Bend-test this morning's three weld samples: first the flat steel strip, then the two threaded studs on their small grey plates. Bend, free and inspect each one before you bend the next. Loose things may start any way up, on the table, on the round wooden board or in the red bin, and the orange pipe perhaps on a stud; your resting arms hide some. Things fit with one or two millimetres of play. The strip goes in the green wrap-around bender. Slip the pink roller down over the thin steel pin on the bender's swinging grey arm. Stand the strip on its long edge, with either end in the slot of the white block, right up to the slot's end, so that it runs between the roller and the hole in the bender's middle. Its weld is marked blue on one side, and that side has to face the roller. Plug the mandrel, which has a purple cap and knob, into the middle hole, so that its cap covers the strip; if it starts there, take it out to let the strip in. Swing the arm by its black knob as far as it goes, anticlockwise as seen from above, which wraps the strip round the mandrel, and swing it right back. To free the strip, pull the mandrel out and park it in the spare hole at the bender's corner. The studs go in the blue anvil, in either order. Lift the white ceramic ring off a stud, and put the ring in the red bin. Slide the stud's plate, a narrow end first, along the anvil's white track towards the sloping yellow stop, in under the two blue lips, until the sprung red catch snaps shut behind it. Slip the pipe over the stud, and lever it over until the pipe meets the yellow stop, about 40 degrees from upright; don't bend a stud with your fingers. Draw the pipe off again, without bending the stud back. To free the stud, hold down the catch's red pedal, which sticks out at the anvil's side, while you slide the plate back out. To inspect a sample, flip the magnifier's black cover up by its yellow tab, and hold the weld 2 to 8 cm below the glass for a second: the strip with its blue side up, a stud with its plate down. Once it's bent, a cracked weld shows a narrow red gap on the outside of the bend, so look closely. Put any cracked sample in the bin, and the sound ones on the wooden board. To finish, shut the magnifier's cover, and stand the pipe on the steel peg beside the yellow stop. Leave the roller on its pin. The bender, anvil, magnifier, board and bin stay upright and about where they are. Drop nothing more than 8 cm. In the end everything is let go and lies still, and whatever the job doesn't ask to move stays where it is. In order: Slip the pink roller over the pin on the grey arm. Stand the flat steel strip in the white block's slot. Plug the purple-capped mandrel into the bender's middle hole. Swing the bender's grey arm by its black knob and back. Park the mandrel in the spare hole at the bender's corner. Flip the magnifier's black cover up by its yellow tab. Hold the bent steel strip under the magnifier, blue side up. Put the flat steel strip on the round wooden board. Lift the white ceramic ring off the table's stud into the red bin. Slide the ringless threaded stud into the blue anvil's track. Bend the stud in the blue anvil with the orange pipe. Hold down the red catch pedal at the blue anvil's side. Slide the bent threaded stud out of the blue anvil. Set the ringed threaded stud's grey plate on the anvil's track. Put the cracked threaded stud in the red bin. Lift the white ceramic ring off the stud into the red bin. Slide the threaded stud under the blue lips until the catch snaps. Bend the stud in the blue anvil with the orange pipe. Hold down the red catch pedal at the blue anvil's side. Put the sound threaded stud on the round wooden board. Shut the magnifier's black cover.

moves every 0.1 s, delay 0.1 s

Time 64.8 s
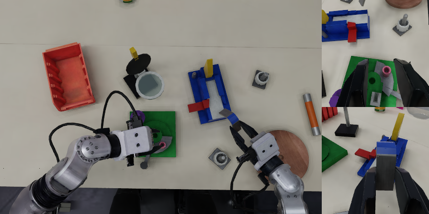C578 R550689277448530580583497555019e571675194 L508683268580558514514505401029e439666233

R573507474501514501490 L564529480495509509526
R571515471501514502490 L557530483495509509515
R570521468500514502490 L551533487496508509500
R565530467498515502490 L536535492497507508500
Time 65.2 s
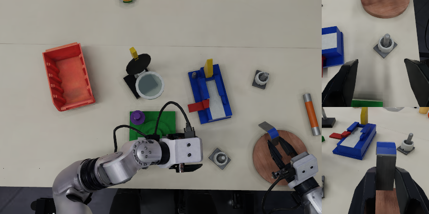C578 R573692269460526588591498542019e569672188 L529691261577564502503499400055e455672244

R561537465495516502490 L527534495499507507500
R540531475495511502490 L515525498500505504500
R522521485497506500490 L511517498501504502500
R509513491498502500490 L507507499502503500500
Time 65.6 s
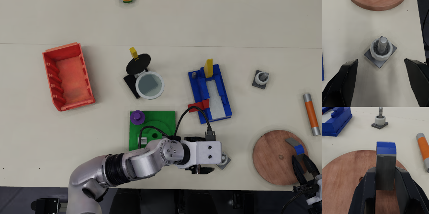C578 R587702262471527592595502530019e568674188 L535702260572569497498497400055e462673246

R506511492497501499490 L505502499
R505509492497501499490 L505498498
R504508492497501500490 L505498499
R504506493 L505498499
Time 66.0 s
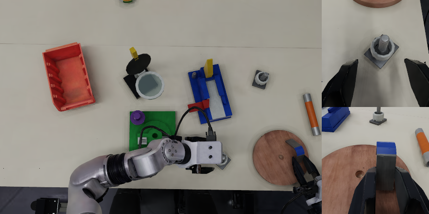C578 R587704261471527592596501530019e568675190 L535703260572569497498497400055e462673246

R503505493 L504498498
R503504493 L503498499
R503504494 L503498499
R503503494 L502498500
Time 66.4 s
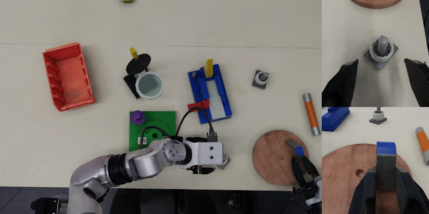C578 R587704261471527592596502530019e568675190 L536702260572569496497498400055e462673247

R503503495
R503502496
R502501498
hold
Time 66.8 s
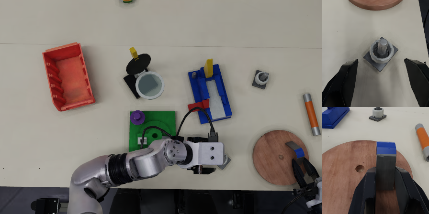C578 R588705260471528592596502529019e568674189 L536702260572569496496499400055e462673247

hold
hold
L507507499
L515515498499501500500
L516520499
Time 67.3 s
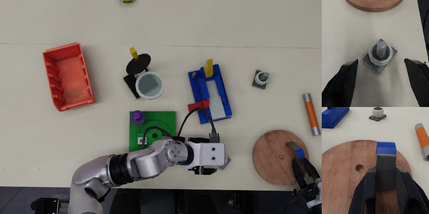C578 R588705260472529591596502529019e568674189 L539703259573568495495498400055e464673247

L512522501
L507516502
L504511500
L501507499499500500467
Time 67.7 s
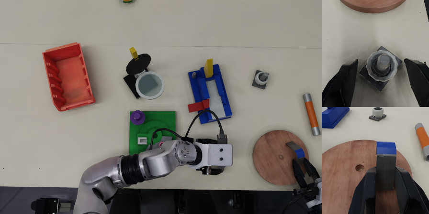C578 R588705260472529591596502529019e568674189 L542709260572569495495498400055e467674246

L500504499499500500467
L499503499499500500479
L499503499499499501488
L499503499499499501488
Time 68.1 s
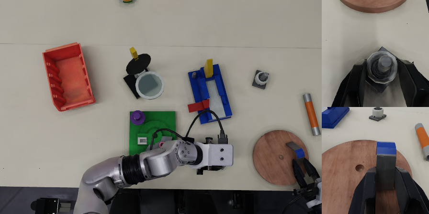C578 R588705260472529591596502529019e568674189 L543709259573568495495498400034e468674246

L498503499499499501488
R500500500500500500521 L498492499
R500500500500500500521 L498482499
R503494490500500499514 L500472500
R506488480 L503466500
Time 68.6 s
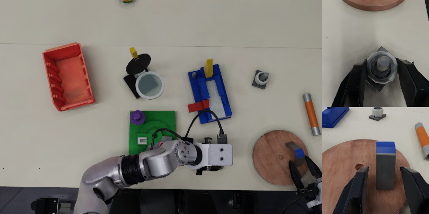C578 R588705258472530591596502529039e568673188 L542705260571570495496497400034e468673247

R507482475 L502466499
R508479477 L501466500
R487479483504491496493 L496472499500502494490
R466479489505483491493 L491479497500503489490
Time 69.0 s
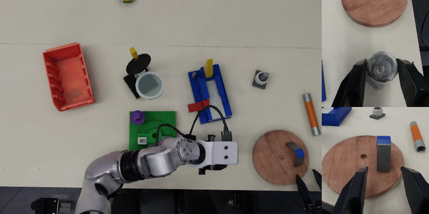C578 R590700249470530591595501531036e567670182 L542695260573568495495498400034e467671249

R446485500502477490500 L472475502502504486490
R435493508498476490500 L456467507503503486490
R431501514495477493500 L446464514505501491490
R431505515494478495500 L446465517506500496490
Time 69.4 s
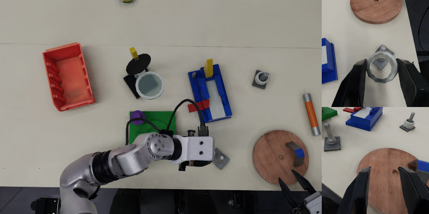C578 R570696251451535580583490555033e566667179 L527688263580560495494499400034e453668246

R436509513493481498500 L444471522507497502490
R441510511493483500500 L442476523506495504490
R452510507493488503500 L441480525506494506490
R460510504492491504500 L440481527507493507490
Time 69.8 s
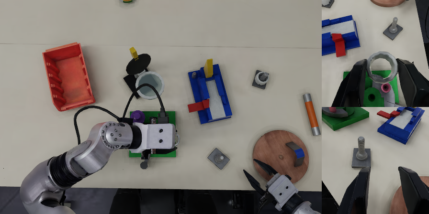C578 R551698256436541565569494572033e567669181 L505681271576565503499505400034e438659240

R472508501494495505500 L438484530508491509490
R480505500495497504500 L436486531508489510490
R489502499498499503500 L435488531509488510490
R493500500 L433489532509488510490
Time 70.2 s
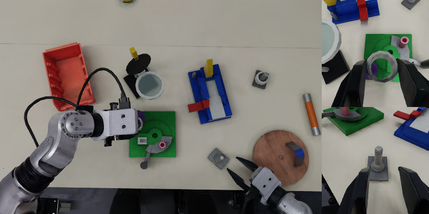C578 R544700256432542560567502574033e567670183 L483678280566574515510512401034e431650234

R495499501 L432491532509487511490
R496500500 L431492533509486513490
R496499500 L430498532508485514490
R496499501 L430502533508484515490
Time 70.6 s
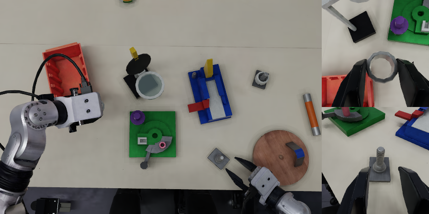C578 R544700256432542560567502574033e567670183 L461678291551580531522522405034e429647231

R497499501 L435514535505482518490
R498499500 L440524537503481521490
R499500500 L464541536496484521490
L481553533491486521490
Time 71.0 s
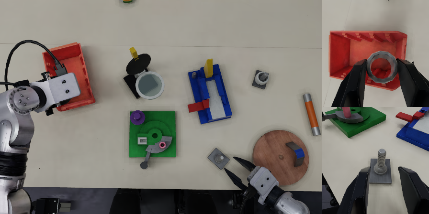C578 R543700256431541560566502575033e567671183 L444687304527587541533531411034e433649237

L493549522490491516490
L493540512492493512490
L491525506497496507490
L492516505500498504490
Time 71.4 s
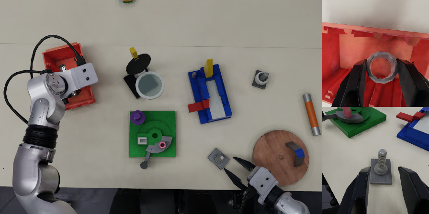C578 R543700256431541560566502575033e567671183 L445704310512594532536526410034e441654247

L492508504
L495507502
L496504502
L497501502
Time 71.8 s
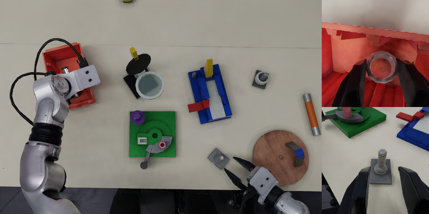C578 R543700256431541560566502575033e567671183 L444708310510594532535527410034e443655248

L497499502
L497497502
L497497503
L497497503
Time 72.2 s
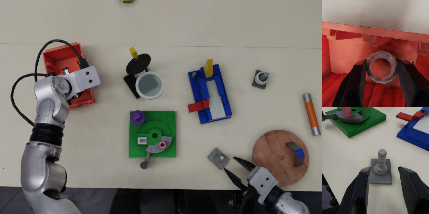C578 R543700256431541560566502575032e567671183 L444709310510594532535527410034e443656248

L497496503
L498495503
L498496502
L498497502
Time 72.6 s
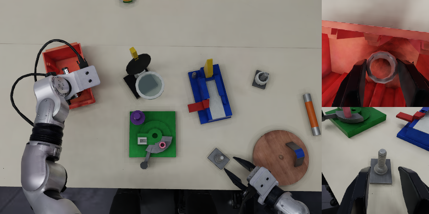C578 R543700256431541560566502575032e567671183 L444708310510594533536527411034e443656248

L499497502
L499499501
hold
hold
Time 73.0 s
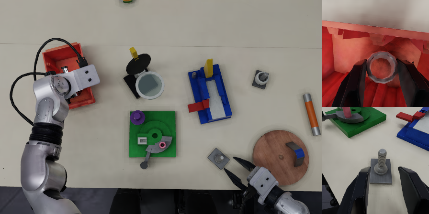C578 R543700256431541560566502575032e566671184 L444708311510594533536528411034e443655248

R492506505
R485511510500501499500
R484515511
R486516509
R491512506
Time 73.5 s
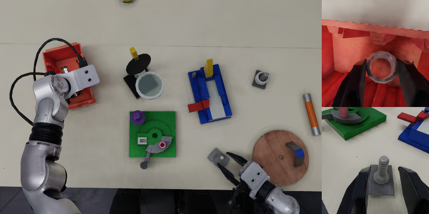C578 R538704260432541561567501574032e565674186 L444708311510594533536528411034e443655248

R494508503
R497504500499500500468
R498502500499500501468
R499501500499500501482
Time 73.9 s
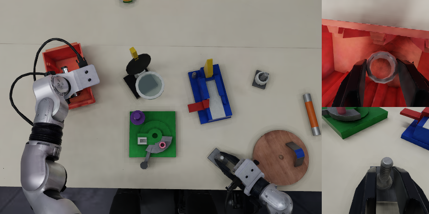C578 R537706261432542561567501574010e565675187 L444708311510594533536528411034e443655248

R499500500499500500490
R499500500499500500490
R499500499499500500490
R499490499 L500500500500500500514
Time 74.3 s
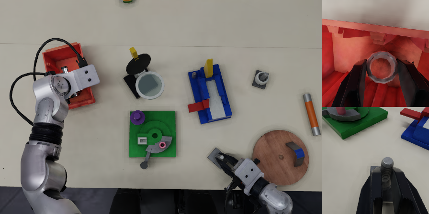C578 R537706261432542561567502574010e565675187 L444708311510594533536528411034e443655248

R499480499 L500500499500500500514
R501469521503509504490 L500486497500500500510
R502464542505519507490 L500472494
R503468552504527508490 L503462493
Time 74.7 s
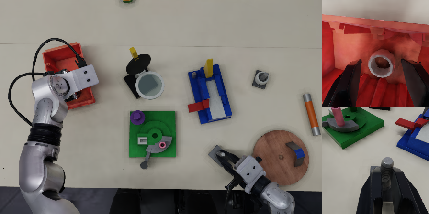C578 R537697268437538568574503567010e564677190 L442704310508594533535529411046e441654247

R504476549501529506490 L506461493
R503487542497528502490 L507460493
R500494537495525499490 L507458494
R500504525494520495490 L506473497
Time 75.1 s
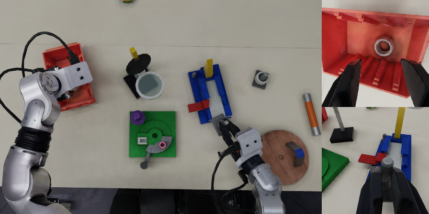C578 R538690285462535586592508538010e557683201 L442690307507594533535528411046e437649245

R499510516494516493490 L506488499
R498510508496510494490 L504496500
R497506506498506495490 L504496501
R498502503500502497490 L503497501
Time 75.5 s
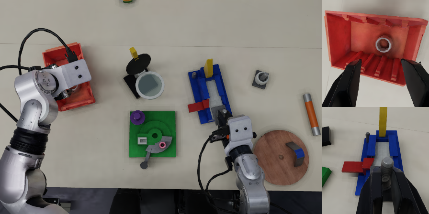C578 R538694289478543588597504523010e552686207 L443688306508594533535528411046e436647244

R498498503 L502497501
R497497502 L502497501
R498496502 L501498501
R498495502
